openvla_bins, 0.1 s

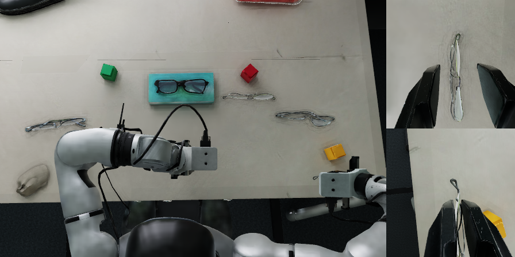R 319 119 772, -36 1 93, 0 -100 1, 8. L -5 77 783, 33 11 94, -1 99 -11, 36. Camera 861, 1 -18 -98

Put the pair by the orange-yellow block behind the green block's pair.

126 128 128 128 128 128 0 128 128 128 128 128 128 112
